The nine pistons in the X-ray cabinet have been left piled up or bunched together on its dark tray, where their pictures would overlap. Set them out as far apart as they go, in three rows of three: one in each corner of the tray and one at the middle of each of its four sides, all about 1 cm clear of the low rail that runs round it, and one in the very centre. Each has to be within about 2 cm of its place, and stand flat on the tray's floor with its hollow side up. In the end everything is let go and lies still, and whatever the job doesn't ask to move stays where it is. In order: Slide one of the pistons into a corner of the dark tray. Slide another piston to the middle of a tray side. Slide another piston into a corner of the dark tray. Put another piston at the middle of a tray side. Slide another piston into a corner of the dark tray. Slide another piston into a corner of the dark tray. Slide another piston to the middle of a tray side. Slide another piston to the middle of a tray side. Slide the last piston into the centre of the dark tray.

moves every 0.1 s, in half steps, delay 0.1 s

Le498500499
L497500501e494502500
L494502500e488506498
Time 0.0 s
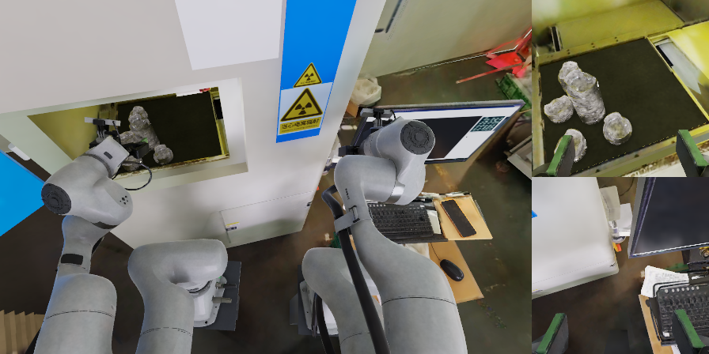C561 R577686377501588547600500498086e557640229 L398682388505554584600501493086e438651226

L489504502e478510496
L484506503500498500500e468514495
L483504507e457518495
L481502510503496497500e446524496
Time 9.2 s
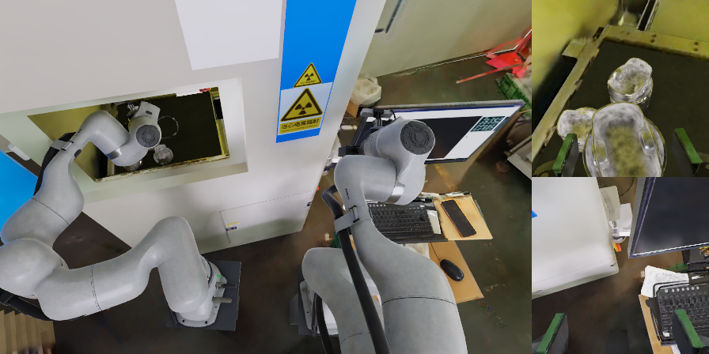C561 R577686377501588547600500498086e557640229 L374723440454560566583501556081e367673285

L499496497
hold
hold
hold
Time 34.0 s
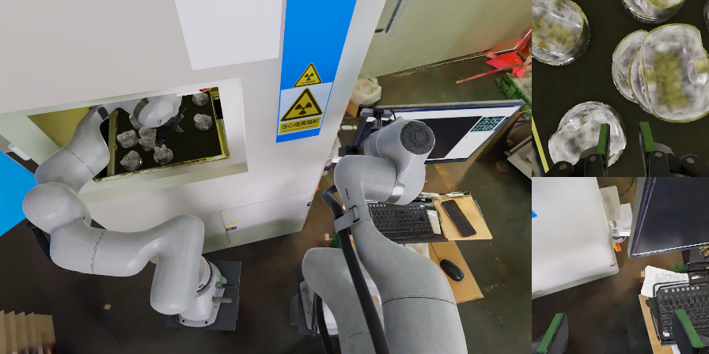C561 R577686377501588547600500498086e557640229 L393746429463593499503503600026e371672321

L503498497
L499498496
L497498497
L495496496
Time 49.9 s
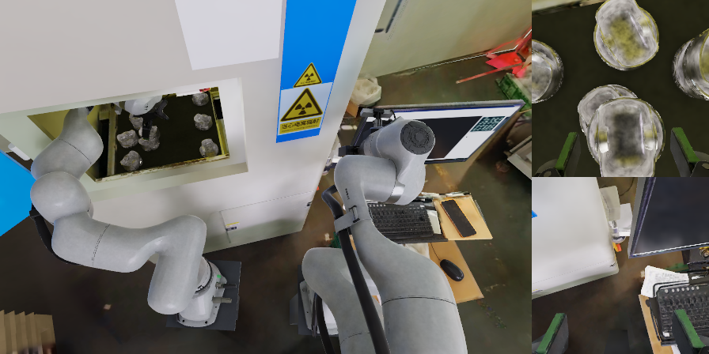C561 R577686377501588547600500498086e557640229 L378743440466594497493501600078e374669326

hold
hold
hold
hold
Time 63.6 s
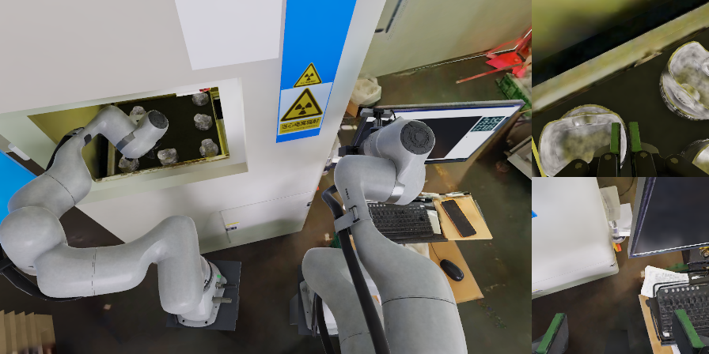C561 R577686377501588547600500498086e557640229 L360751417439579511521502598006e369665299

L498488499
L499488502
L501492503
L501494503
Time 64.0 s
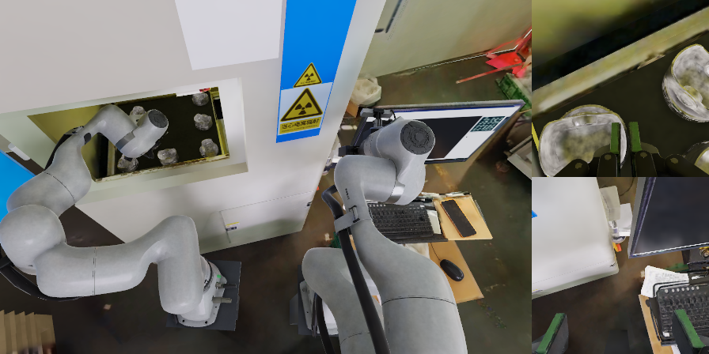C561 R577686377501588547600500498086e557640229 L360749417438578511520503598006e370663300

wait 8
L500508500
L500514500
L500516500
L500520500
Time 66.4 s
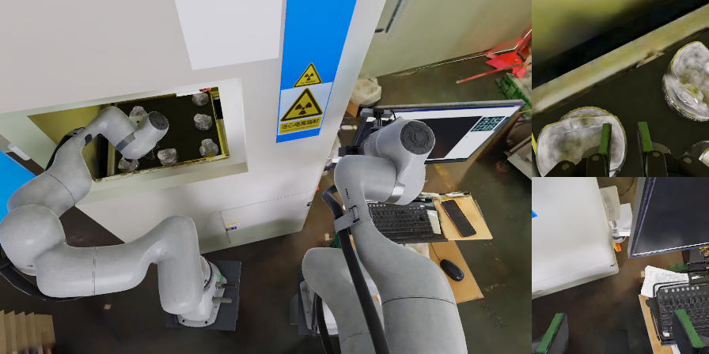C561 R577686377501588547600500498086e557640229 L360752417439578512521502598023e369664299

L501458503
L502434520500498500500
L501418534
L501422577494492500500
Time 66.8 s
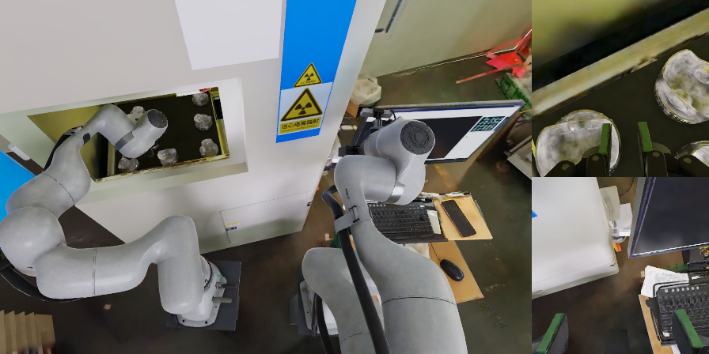C561 R577686377501588547600500498086e557640229 L360747419439578514521499598023e370664300

L500430614489490500500
L506440653487486502500
L512446676487486502500
L512460665487486502500
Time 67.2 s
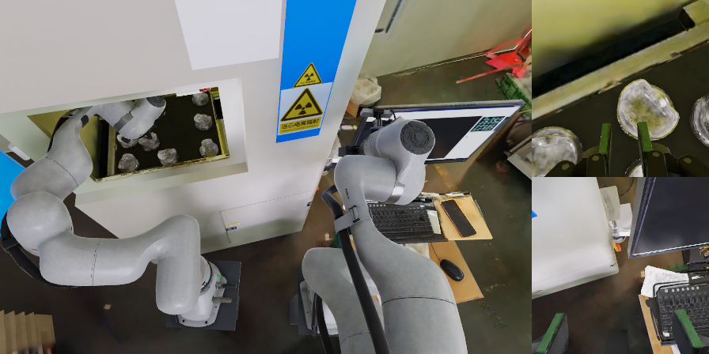C561 R577686377501588547600500498086e557640229 L359737434438577512517498598022e372663312

L508470645487486500500
L503490592488488498500
L499504551489492494500
L498508518489494494500
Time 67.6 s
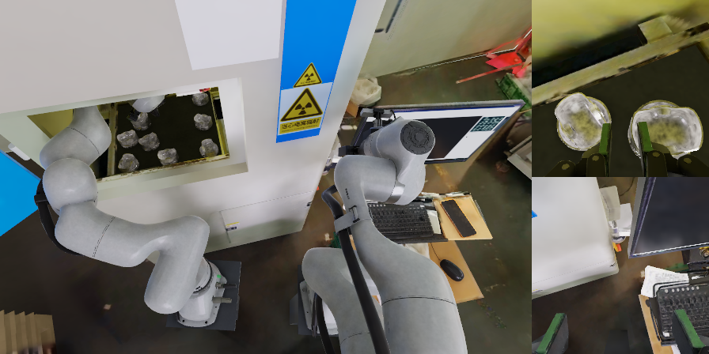C561 R577686377501588547600500498086e557640229 L361734455435576508513500599022e379666333

L497504503491496495500
L500494500493496495500
L506486500494498498500
L510482501494500498500
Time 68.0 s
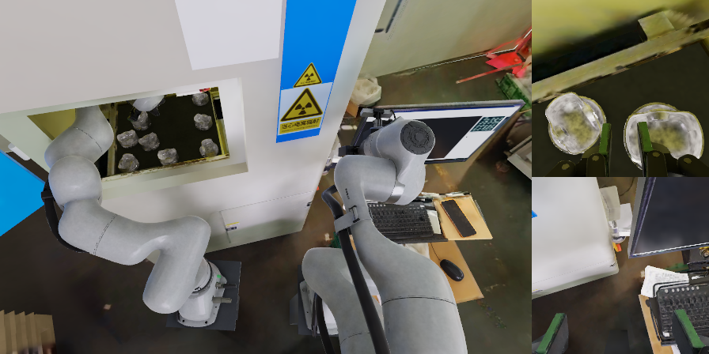C561 R577686377501588547600500498086e557640229 L359738456436577506511501599022e379668336

L510480501494500498500
L510480501494500498500
L510480501
L508480501
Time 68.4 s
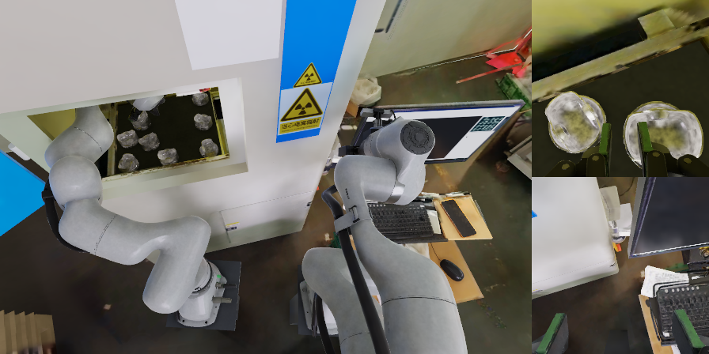C561 R577686377501588547600500498086e557640229 L360737456437578505511503599022e380668337

L504486499
L499490497
L497496497
L495498496
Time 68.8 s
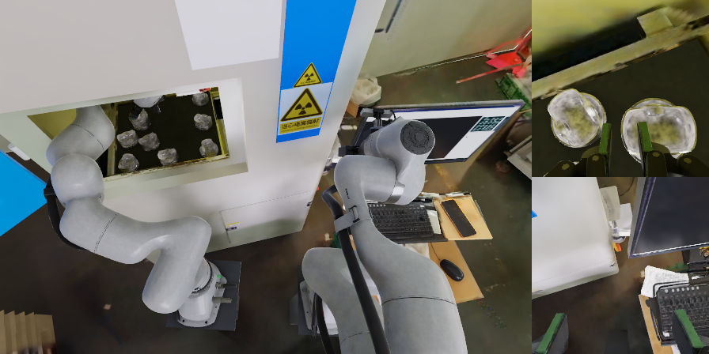C561 R577686377501588547600500498086e557640229 L361735457438578504511504599022e381668338

L497500497
L497502497
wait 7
L497510501
L496520501501504503500
L491532501
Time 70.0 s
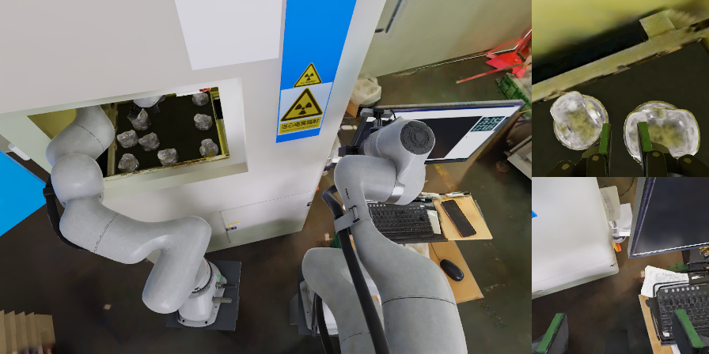C561 R577686377501588547600500498086e557640229 L360736456437577503510505599022e381667338

L490538505
L487538508
L488536511506502502500
L491528514506502502500
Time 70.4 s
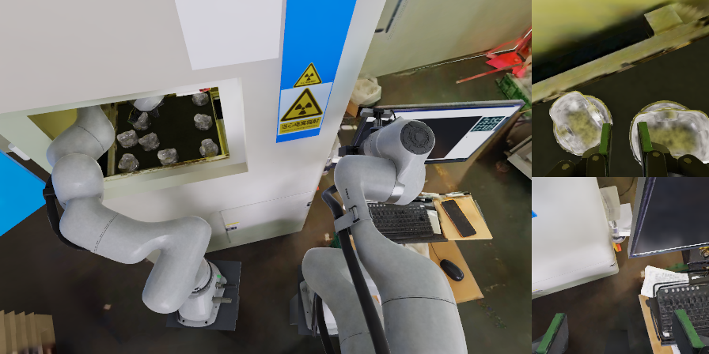C561 R577686377501588547600500498086e557640229 L358741454436577502511507599022e380668338

L495522515508502501500
L499516515508502501500
L501512515506502500500
L502510513506502500500
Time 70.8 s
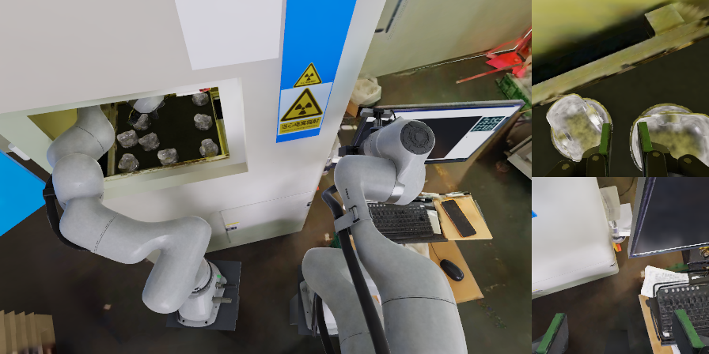C561 R577686377501588547600500498086e557640229 L357742455436577502511507599022e380668338

L502510513506502500500
L502510513506502500478
L502510513506502500478
L502510513506502500481
L502512511507500498489
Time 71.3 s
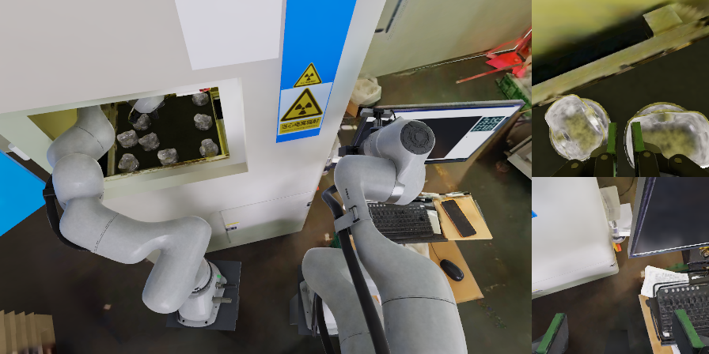C561 R577686377501588547600500498086e557640229 L357742455435576503512506599005e380668338

L502512507
L504510506
L505510504
L507510505
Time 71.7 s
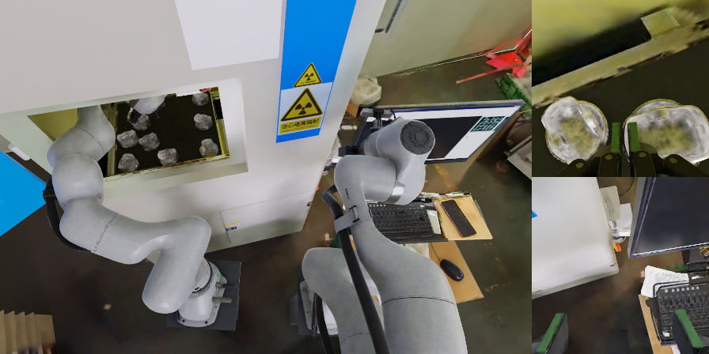C561 R577686377501588547600500498086e557640229 L357742456435576504511504599005e380669337

L507510505
L507510505
L507510505
L507500505
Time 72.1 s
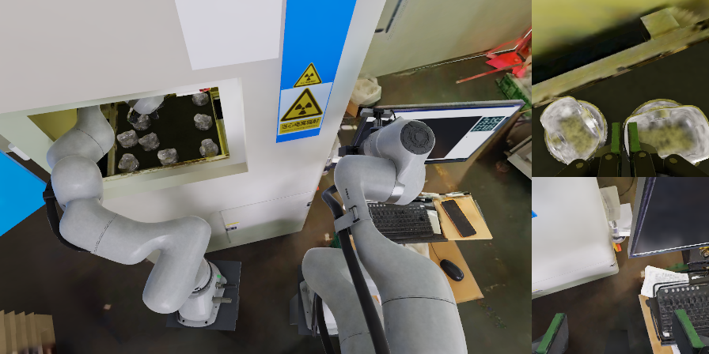C561 R577686377501588547600500498086e557640229 L357742456435576505511503599005e379670337

L507490505
L493482519499498497496
L480472533
L447476566499492497496
L417480596498488499496
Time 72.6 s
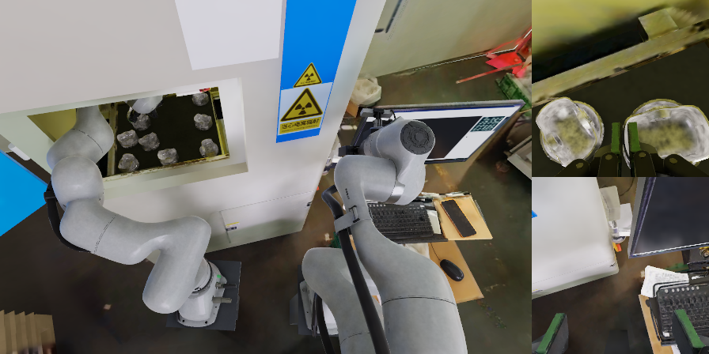C561 R577686377501588547600500498086e557640229 L356742458437577505510502599005e380671338

L404496608496486501496
L404512610495484502496
L432532584496488501496
L500500500500500500496
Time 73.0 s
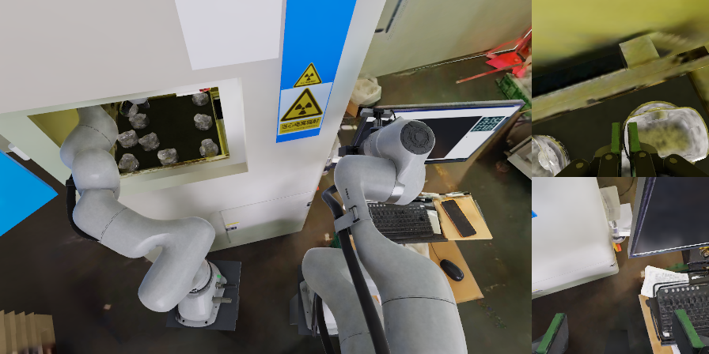C561 R577686377501588547600500498086e557640229 L345742468437578503505500600005e385677348

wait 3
L503492499
L503484499
L499478504
L497472508
L482472528497500501496
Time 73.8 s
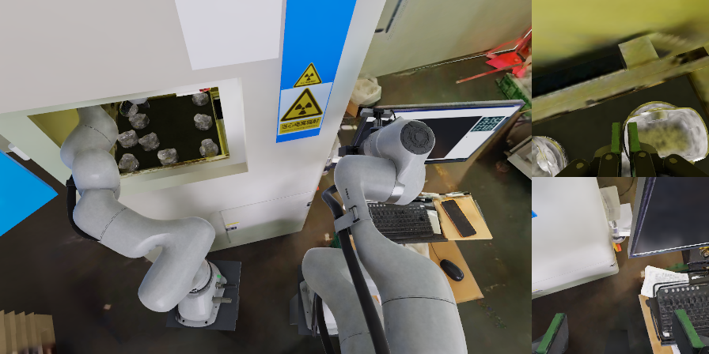C561 R577686377501588547600500498086e557640229 L345742468437578503505500600005e385678348

L466474547497500503496
L462474554496500505496
L464472553495500507496
L475466542495502507496
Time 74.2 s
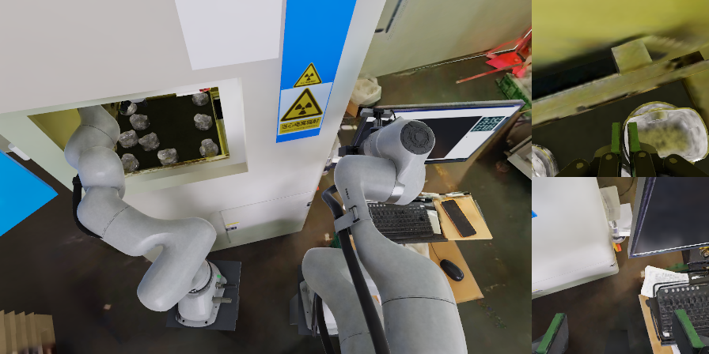C561 R577686377501588547600500498086e557640229 L342744473438579502504500600005e387680351

L481456529497502508496
L484460522497502508496
L484468516499502508496
L485486514499502510496
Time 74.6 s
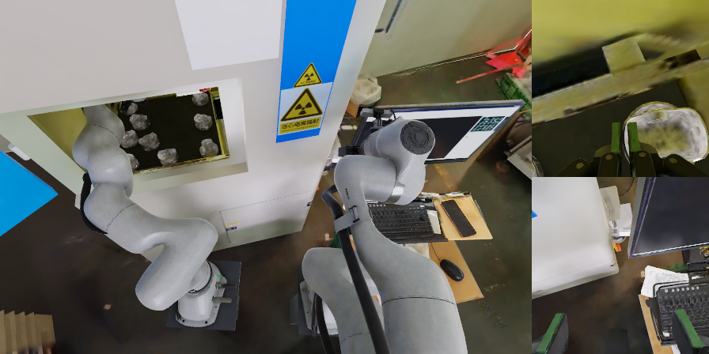C561 R577686377501588547600500498086e557640229 L341747475439579502504501600005e390684355

L487500512499502510496
L489500513499502508496
L491496514501500509496
L492488512500500506496
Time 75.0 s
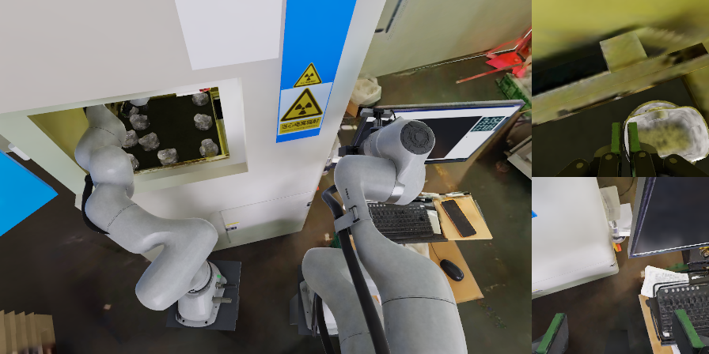C561 R577686377501588547600500498086e557640229 L341752475438578502506502600005e390686355

L492490512500498506496
L492488510
L492488510
L492488510
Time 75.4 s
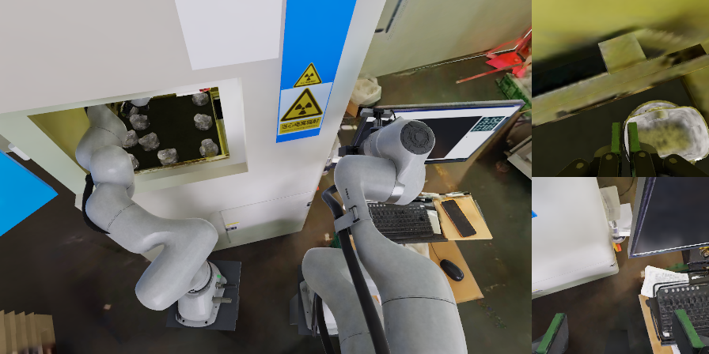C561 R577686377501588547600500498086e557640229 L340752475437577502506503600005e390686355

L492488510
L492488510
L493488508
L493488508
L493488508
L493488508
L495488507
L495488507
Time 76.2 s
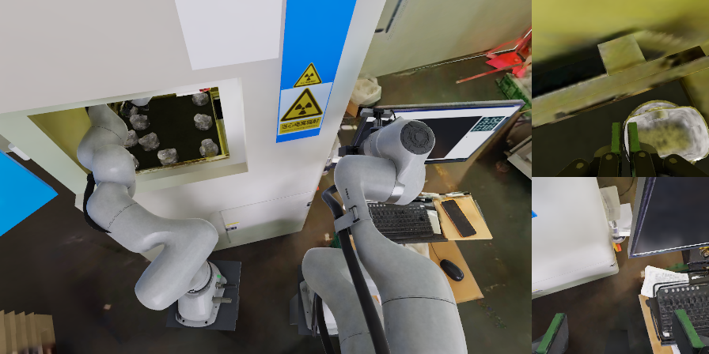C561 R577686377501588547600500498086e557640229 L340752475436577501505503600005e391686356

L496488505
L499488502
L500488500
L502488501
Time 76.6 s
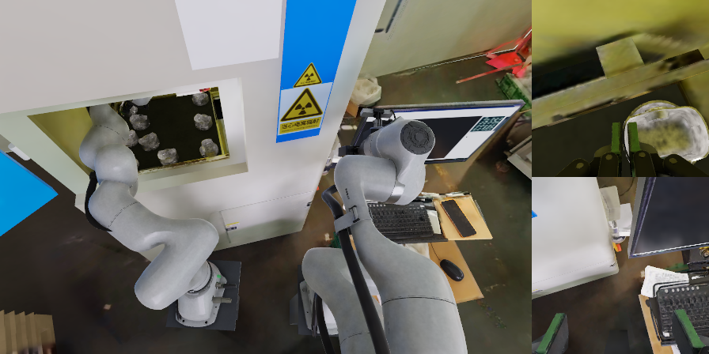C561 R577686377501588547600500498086e557640229 L339752476435576501505502600005e392686357

L502488501
L503488499
L503488499
L503488499
L503488499
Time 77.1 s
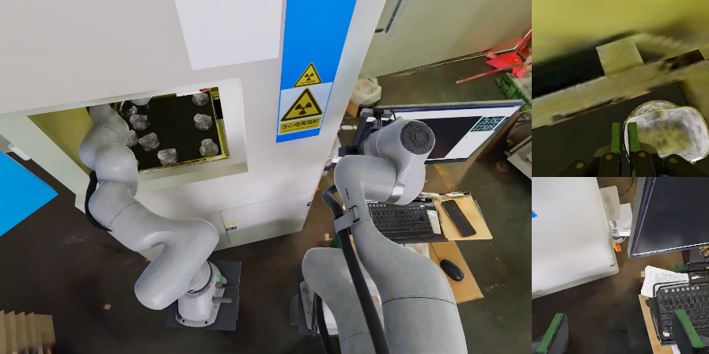C561 R577686377501588547600500498086e557640229 L339752476436577501504502600005e392686357

L501488498
L501490498
L501494498
hold
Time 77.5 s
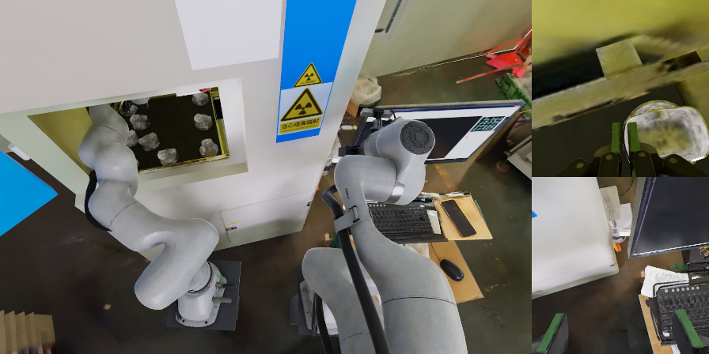C561 R577686377501588547600500498086e557640229 L339750476436577501504502600005e392686357

L501502496
L501502496
L499502496
L498502495
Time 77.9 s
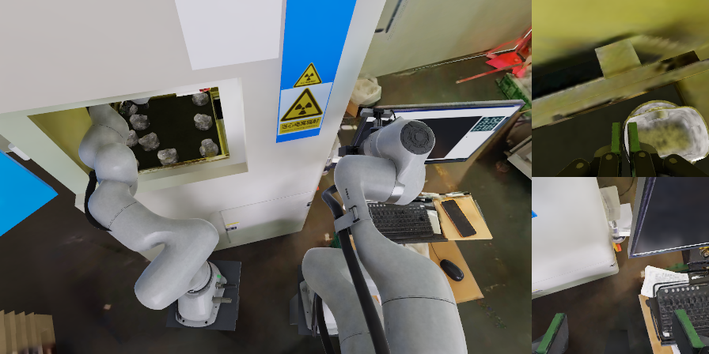C561 R577686377501588547600500498086e557640229 L340750477436576502505502600005e392685357

L498502495
L498502495
L498502495
hold
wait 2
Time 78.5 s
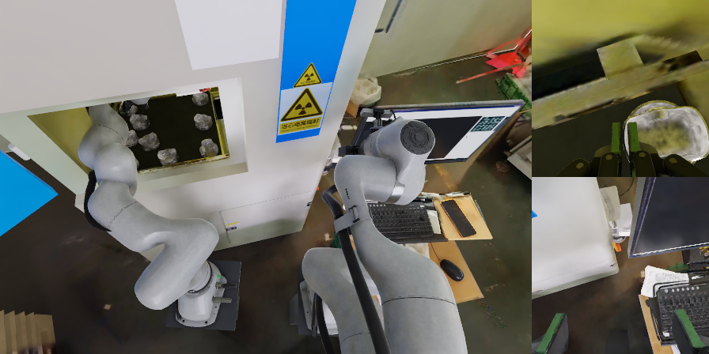C561 R577686377501588547600500498086e557640229 L339750476436577501505503600005e392685357

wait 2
L499504502
L499508502
L499512502
L500514500
L499514502502500501518
L499512502502500501518
L499510502503500499517
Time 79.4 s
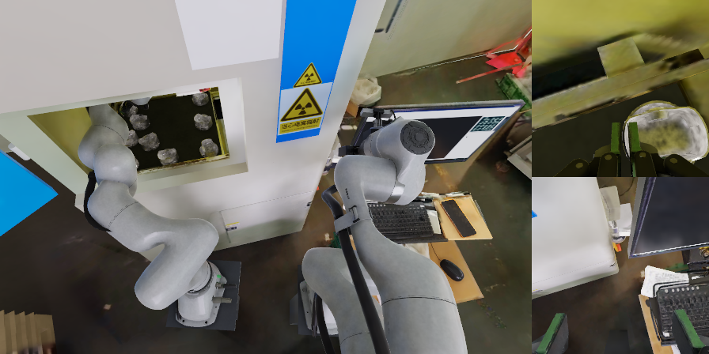C561 R577686377501588547600500498086e557640229 L340751476436576501505503600010e392686357

L499510502503500499508
L499510502
L501510504
L501510504
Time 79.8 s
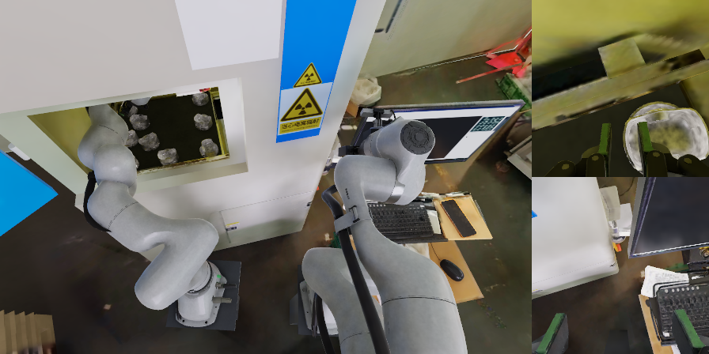C561 R577686377501588547600500498086e557640229 L339751475436576501505503600023e392686357

L502510505
L501508504
L501508504
L499506504
L499488504
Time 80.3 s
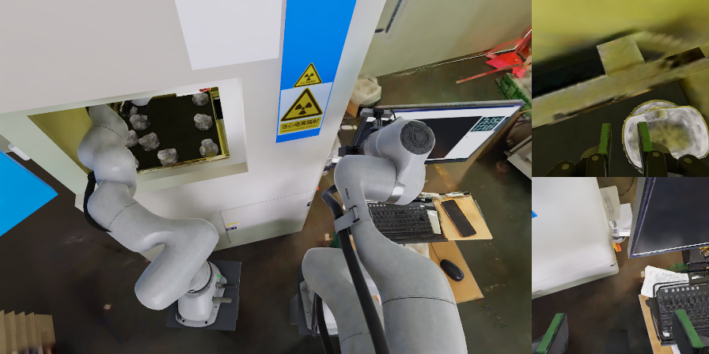C561 R577686377501588547600500498086e557640229 L340752476436577502505502600023e391686356

L499468504
L516456497501494498500
L531448490499490496500
L572448470498476489500
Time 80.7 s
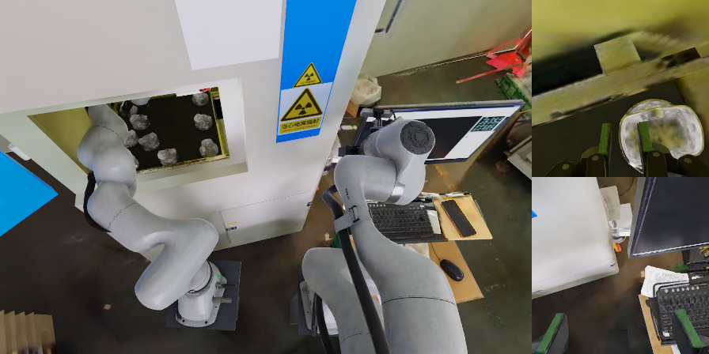C561 R577686377501588547600500498086e557640229 L341750477437577503505501600023e391685356

L612452453496464482500
L636454444495460479500
L643456442495458479500
L610464452495468485500
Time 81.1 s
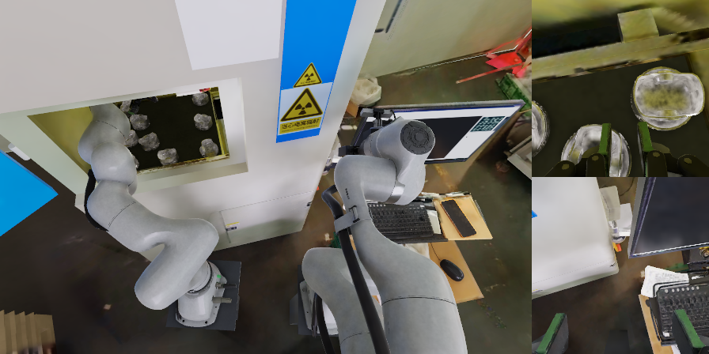C561 R577686377501588547600500498086e557640229 L355746472445583494489500599023e393682357

L575472461493476489500
L538482471494486494500
L519488475493492495500
L512488479492494497500
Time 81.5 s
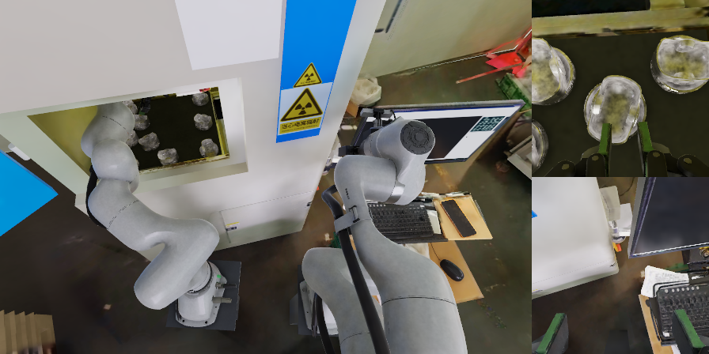C561 R577686377501588547600500498086e557640229 L366743469450586489479500598023e395680358

L511488481494496498500
L510488482494496498500
L510488482494496498500
L507486486494498498500
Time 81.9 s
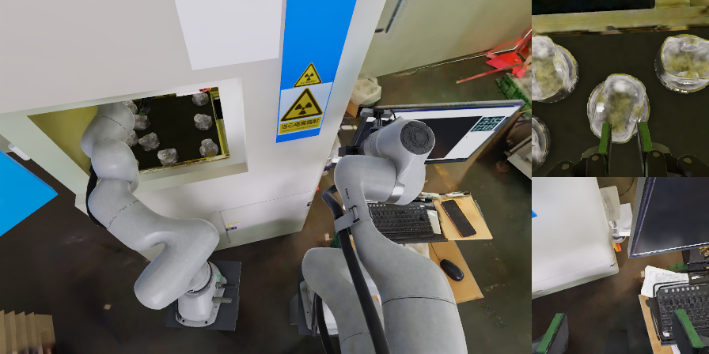C561 R577686377501588547600500498086e557640229 L366743468451586487477502597023e395679358

L505486491
L503490497
L500496500
hold
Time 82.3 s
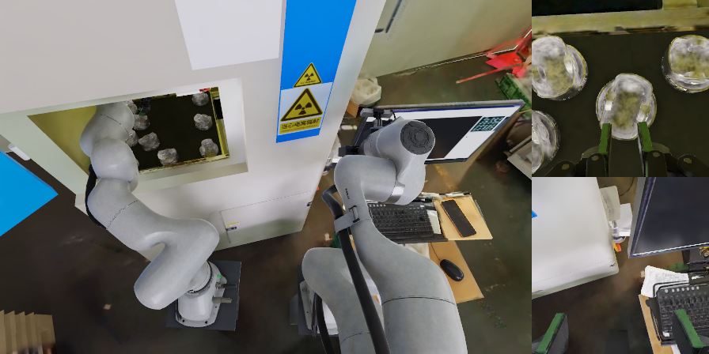C561 R577686377501588547600500498086e557640229 L367741466451586486476503597023e395678358

L499504502
L499504502
L499504502
L499504502
L497504501
L497504501
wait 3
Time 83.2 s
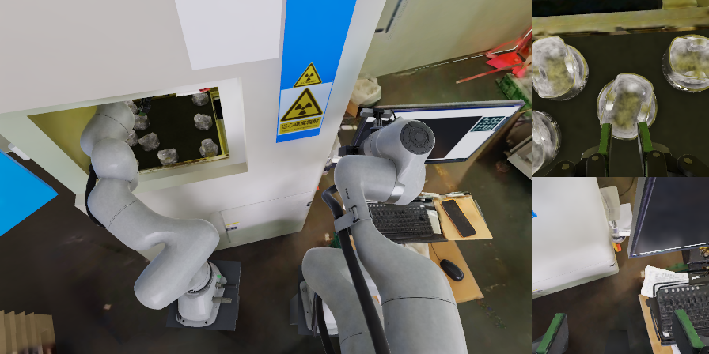C561 R577686377501588547600500498086e557640229 L367741466451586485477503597023e395678358

hold
L497504501501504503540
L495506502501508503540
L483518500501526509540
L473528499501542515540
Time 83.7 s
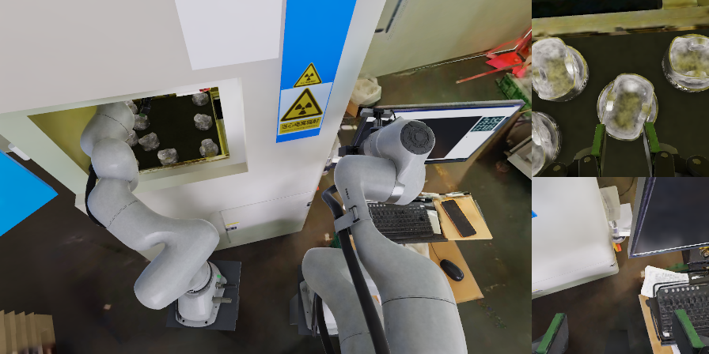C561 R577686377501588547600500498086e557640229 L367742466451586485479504598037e394678357

L463536496503556522536
L459538490504562525528
L469528487505552521519
L481514487505540517511
